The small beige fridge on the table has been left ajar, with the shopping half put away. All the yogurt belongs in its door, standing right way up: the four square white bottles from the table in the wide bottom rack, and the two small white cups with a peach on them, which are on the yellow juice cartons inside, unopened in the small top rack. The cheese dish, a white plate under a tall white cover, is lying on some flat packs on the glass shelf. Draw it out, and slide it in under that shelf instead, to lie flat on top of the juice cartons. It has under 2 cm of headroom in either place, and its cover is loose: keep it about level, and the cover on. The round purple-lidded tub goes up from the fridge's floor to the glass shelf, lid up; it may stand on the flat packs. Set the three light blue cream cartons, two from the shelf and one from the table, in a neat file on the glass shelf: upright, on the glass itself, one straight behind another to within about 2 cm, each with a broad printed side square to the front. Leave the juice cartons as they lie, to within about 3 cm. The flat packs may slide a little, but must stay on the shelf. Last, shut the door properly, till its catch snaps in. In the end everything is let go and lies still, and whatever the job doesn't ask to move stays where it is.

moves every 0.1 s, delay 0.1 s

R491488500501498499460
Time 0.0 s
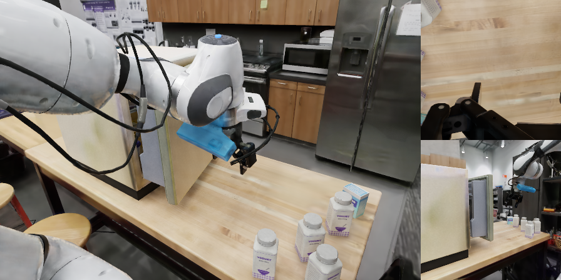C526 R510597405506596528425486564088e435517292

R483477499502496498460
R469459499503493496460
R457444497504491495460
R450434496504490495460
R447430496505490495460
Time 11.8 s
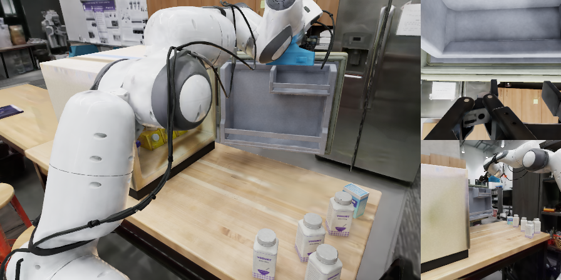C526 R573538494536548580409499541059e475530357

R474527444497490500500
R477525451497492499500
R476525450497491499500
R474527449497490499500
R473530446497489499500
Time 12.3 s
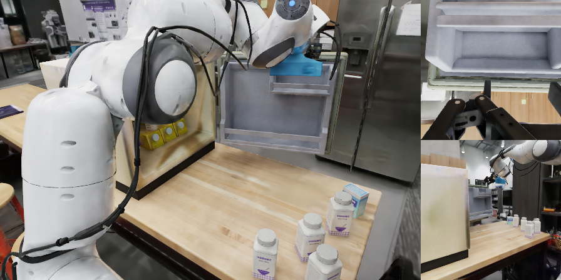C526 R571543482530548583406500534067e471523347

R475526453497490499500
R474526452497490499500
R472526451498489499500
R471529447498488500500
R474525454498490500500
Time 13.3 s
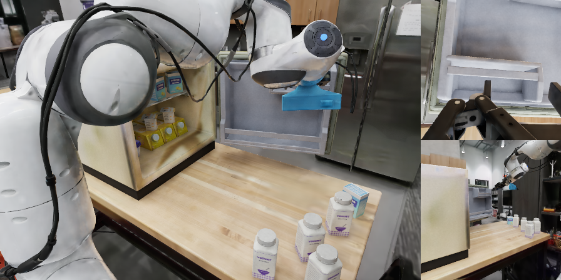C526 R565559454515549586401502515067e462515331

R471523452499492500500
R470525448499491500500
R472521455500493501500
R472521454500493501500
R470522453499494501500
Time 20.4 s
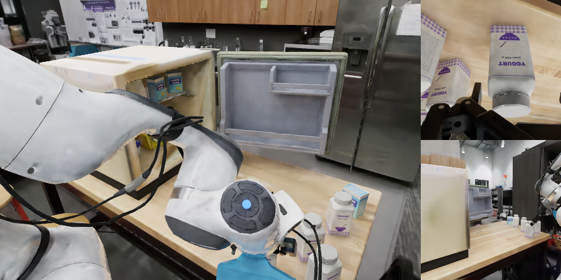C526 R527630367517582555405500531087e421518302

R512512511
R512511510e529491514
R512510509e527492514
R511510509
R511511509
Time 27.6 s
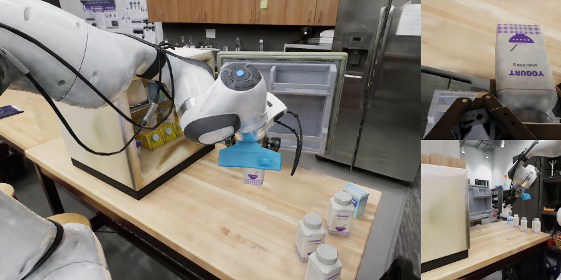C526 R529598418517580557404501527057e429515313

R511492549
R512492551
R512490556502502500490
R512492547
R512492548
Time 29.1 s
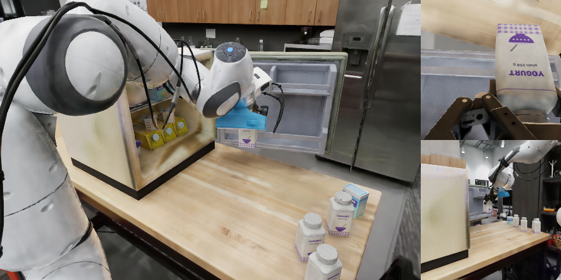C526 R529590462520577561404501530057e452514332

R512490546504501501490
R512492537504501501490
R511492533504501501490
R510493530503501500490
R508493529503501500490
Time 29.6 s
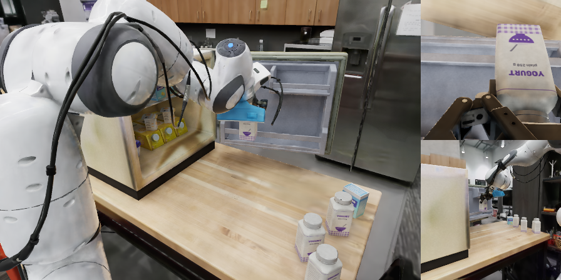C526 R531588472520576561405501531057e459516336

R506493528503501500490
R506494526503501500490
R507494524
R508494523
R509494522
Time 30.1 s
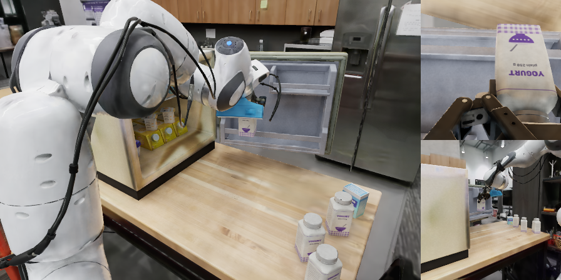C526 R530587477521576562405501531057e462517339

R509495519
R508496516
R508497514
R507497512
R507497512
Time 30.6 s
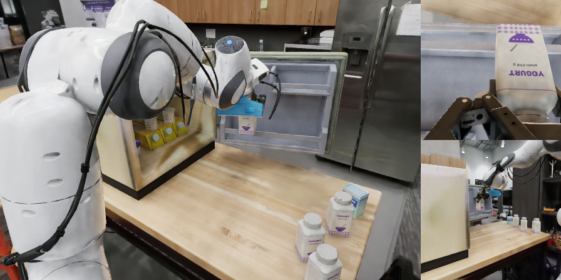C526 R531587479521575562405500531057e464518340

R507497512
R506498510
R505499508
R503500505
R501499502
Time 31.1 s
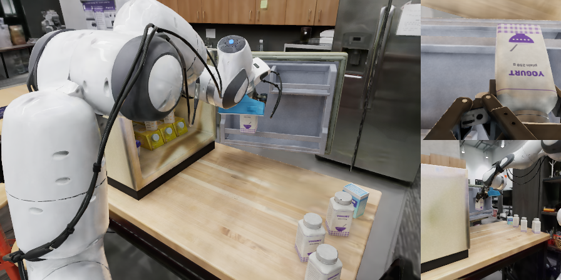C526 R532586482521575563405500532057e466519341

hold
R499499499
R499499498
R499499498
R499499497
R499499497
R499500497
R499500497
R499500497
R499500497
R499500497
R499500497
R499500497
R499501497
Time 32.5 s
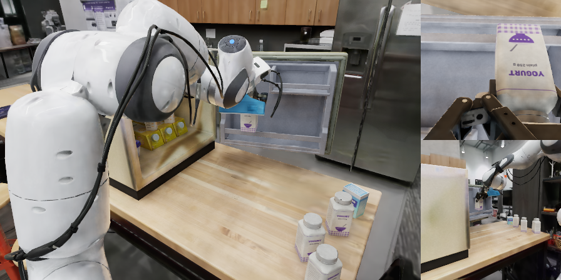C526 R533586483521574564405500531057e466519342

R500502498
R500502498
hold
hold
hold
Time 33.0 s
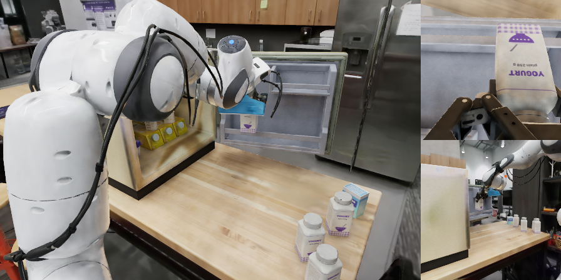C526 R533586482521574563405500532057e466519341

hold
R504500513
R509501526501500500490
R514502540502499500490
R518503553503499500490
R518505552503498501490
R520509555502498501490
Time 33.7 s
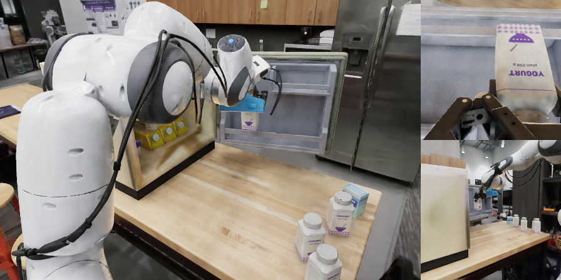C526 R534585487523574564405501532057e469521344

R521511557
R519509550501499501490
R516522542501499501490
R513535534501499501490
R513546524501500500490
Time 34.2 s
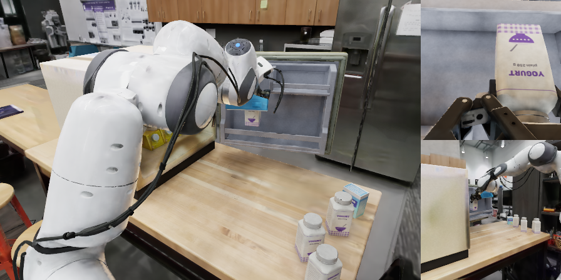C526 R539589501522572566405500531057e477530355

R513550519
R524541511502502500490
R535530504502503500490
R545517499501505499490
R551507496501505499490
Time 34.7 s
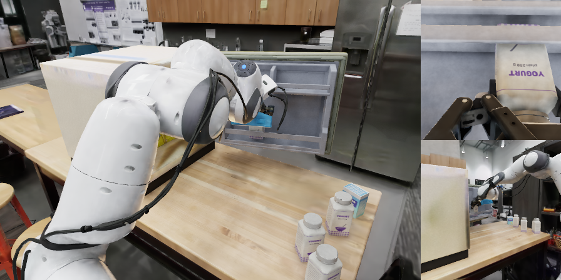C526 R545604503523572565406500533057e482535360

R539502500501504500490
R538502501501503500490
R540505500500503501490
R531506502
R537508500499503502490
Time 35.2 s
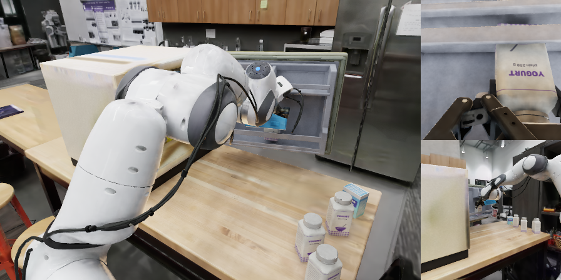C526 R559604498528571564408501540057e485538360

R541508499499503502490
R533507501499502502490
R536507500499503502490
R536508500499503502490
R532508501499502502490
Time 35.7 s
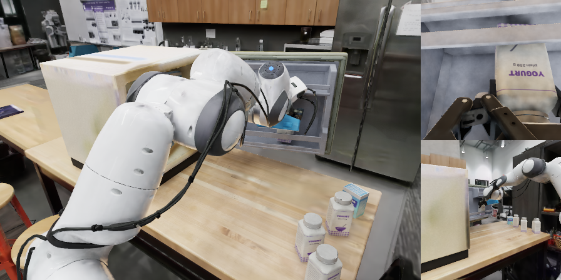C526 R570604495532572562410501544057e489540360

R531508502499502502490
R528508503
R525508504500501502490
R523508504
R520508504500501502490
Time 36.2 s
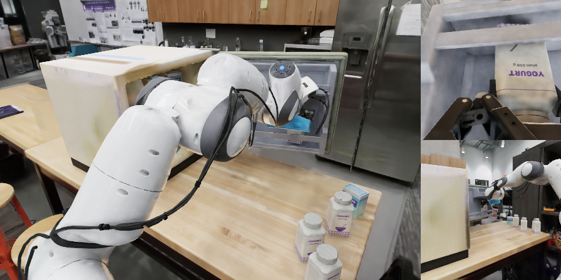C526 R579604492534572560412502548057e491543361

R517508504
R515509505498500503490
R513511506498500504490
R513512506497500504490
R511512507497500504490
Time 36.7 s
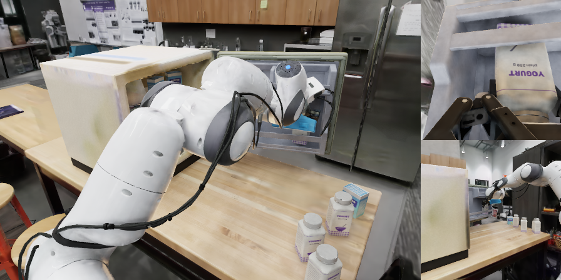C526 R584605491535574558414501550057e493545362

R509511508498499503490
R507510509
R505509509
R504509509
R503508508
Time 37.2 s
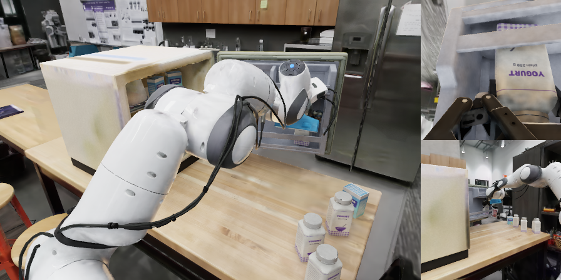C526 R586606491534575557414501551057e494547363

R503508508
R503505508
R504501507
R503500504
R502500502
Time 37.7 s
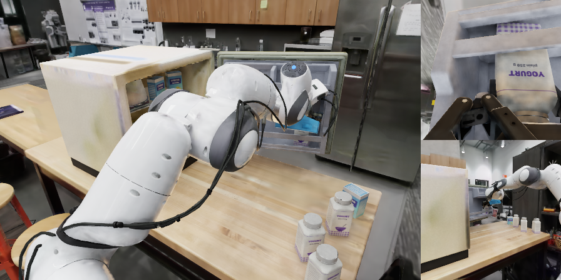C526 R587608492532576557413500550057e495550364

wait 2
R499500498
R499500498
R499500498
R499500498
R499500498
R499500498
R499500498
R499500498
R499500498
R499500498
R499500498
R499500498
R499500498
R499500498500500500514
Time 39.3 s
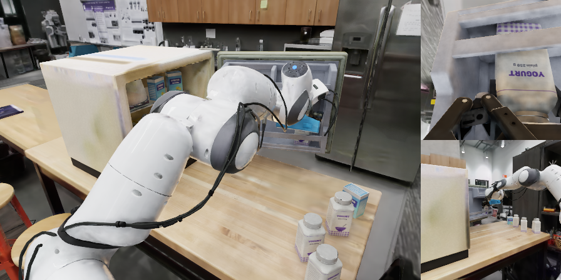C526 R587608493532576557413500549057e495551365

R499500498500500500509
R499500498500500500509
hold
hold
hold
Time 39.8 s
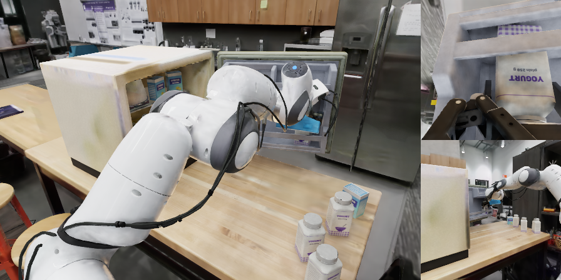C526 R587608493532576557413500549066e495551365

hold
hold
hold
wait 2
R496489493
R492477485
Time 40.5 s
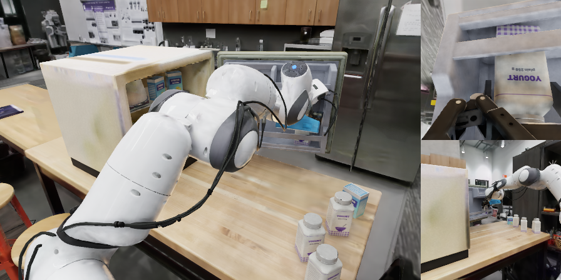C526 R587608493532576557413500549066e495550364

R486463474
R480453466
R478458458
R477469453
R479481453499497501500
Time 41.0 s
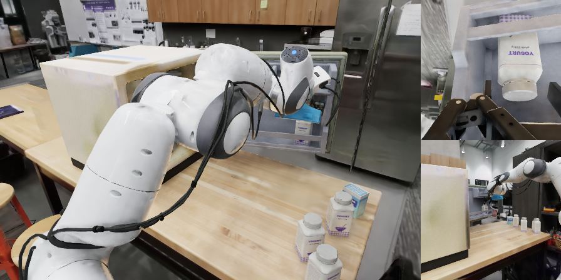C526 R584594484533574558414500550066e490539357

R483495451500496500500
R487504450501496500500
R489510448501496499500
R491509460500497499500
R491508461500496498500
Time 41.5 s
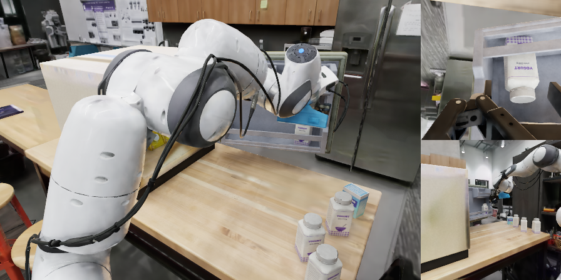C526 R581592467531574560412498548066e484528345

R490506461501496498500
R491506457502495498500
R493504464501496498500
R494503463501497498500
R493502463501497498500
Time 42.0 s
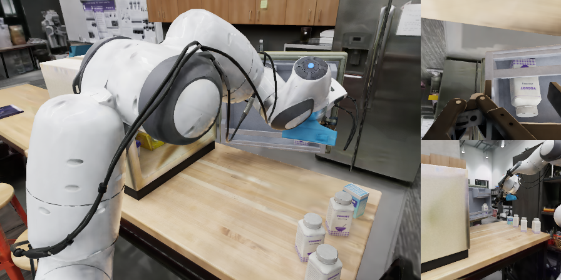C526 R580596452529573562410497545066e479522337

R492503459502497498500
R494501467501497498500
R493500465
R490500465
R488500461501498500500
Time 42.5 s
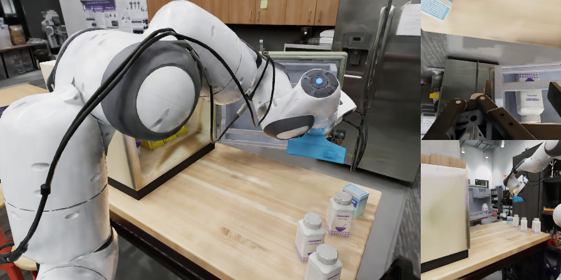C526 R579599437529572563410498544066e473519332

R489498469
R487497468500499500500
R486497467500500500500
R484498462500501501500
R486497470
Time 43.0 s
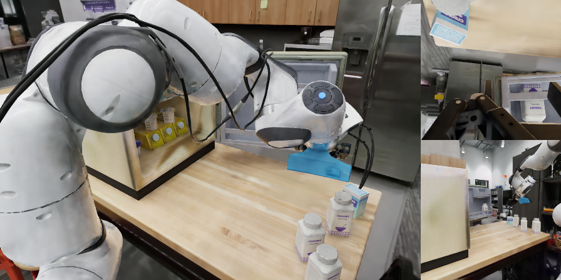C526 R577602422530572563411497546066e464516329

R486496467500502501500
R485496466500503501500
R483496462500504501500
R485495471
R483494470499504501500
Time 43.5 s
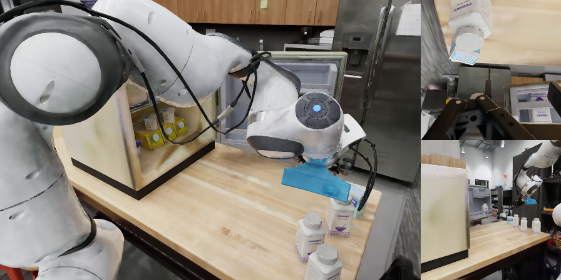C526 R573604407534573560415496552066e454514328

R482494468499506501500
R480495464499508501500
R483494472500506502500
R482494471499508502500
R480493470499510503500
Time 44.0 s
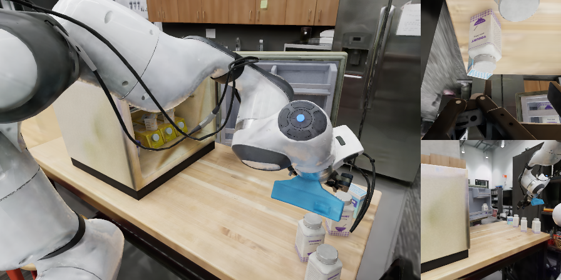C526 R568605393539574555420498560066e442513327

R478494465499513503500
R482493473499510503500
R481493471498511502500
R480493469498513503500
R479494464497514503500
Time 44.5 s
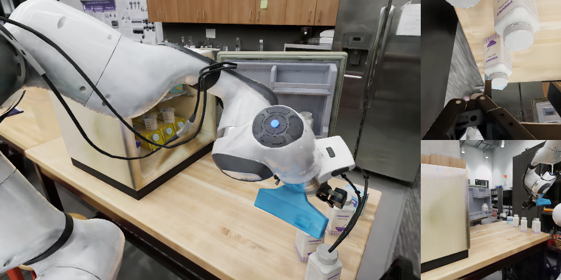C526 R562606381544576548428497570066e430515327

R482494471496511503500
R481494470496511503500
R480495469496513503500e458518506
R478496464495514503500
R482496473496511503500
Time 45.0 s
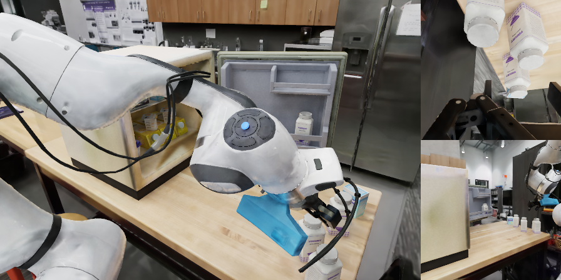C526 R556606367549578539441497581066e417519328

R485505475496511503500
R489512478496510503500
R492518480496510503500
R495518482496509503500
R499510491497506501500
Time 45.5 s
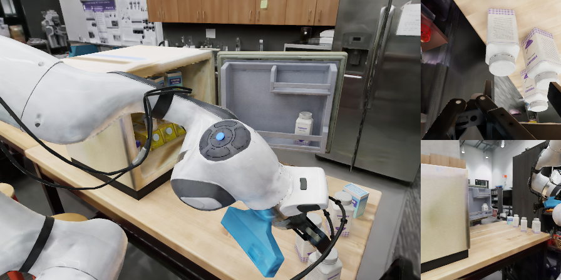C526 R550610355552580529454498589066e407524330

R504508499497503500500
R507506505
R509507509
R510508511
R510509513
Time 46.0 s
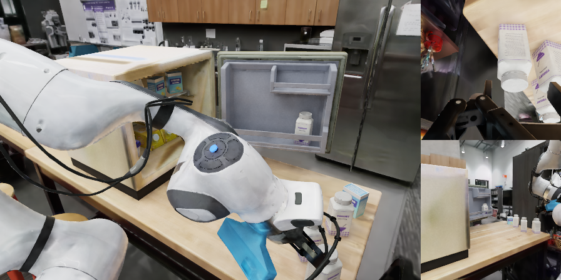C526 R548616350553582523460500591066e408524331

R510509514500499501500e524489504
R510508515e523489504
R511507515
R512503514
R512500513
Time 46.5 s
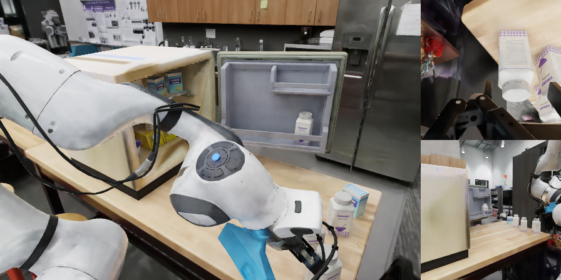C526 R549620350552582522461500592066e411522331

R512498514
R512496515
R511495515
R511495515
R511495513
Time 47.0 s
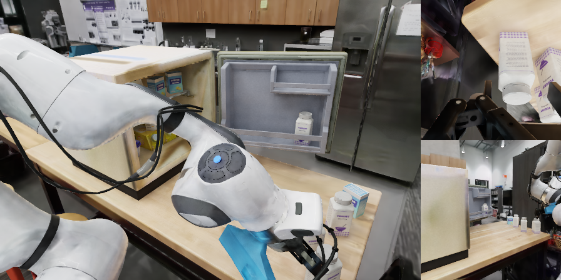C526 R549621350552582522461500592066e413521331

R509497509
R506499504
R503500500
hold
hold
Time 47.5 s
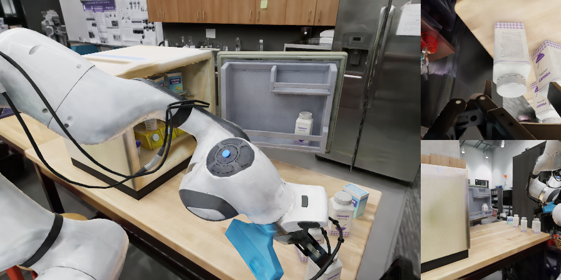C526 R552620354552582524459500591066e417520331

R498499499
R498499500
R498499499
R498499499
R498499499
R498499499
R498499499
R498499499
R498500499
R497501499
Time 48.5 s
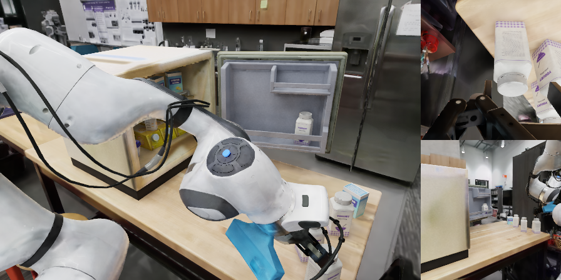C526 R552620354552582523459500591066e417520331

R497502499
R498502500
R498501501
hold
hold
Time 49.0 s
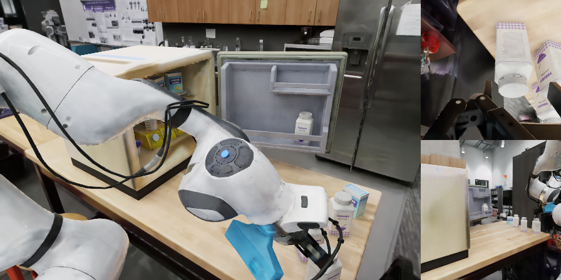C526 R552620353552582523459500591066e416520331

hold
R504507503501500500521
R508513505501500500521
R512519506500500500519
R516524507499499500510
R519526509
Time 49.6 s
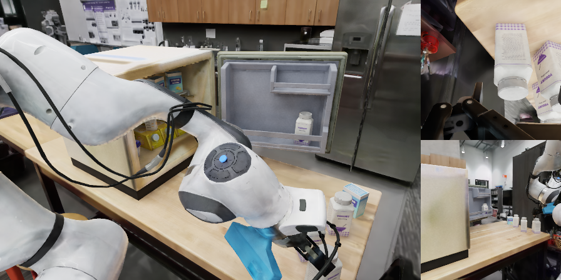C526 R552622354553581523460500592086e419519331

R522525511
R524524511
R525523510
R521518507
R521517506
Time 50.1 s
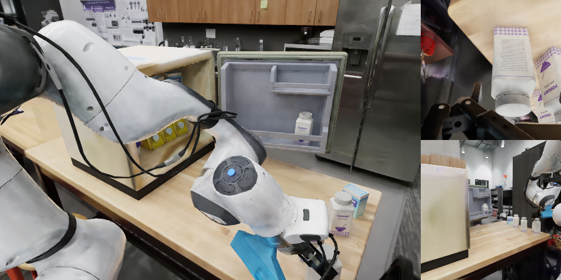C526 R555629356553582523459500591087e434515329

R520515505
R519514505
R517511503
R516510503
R516510502
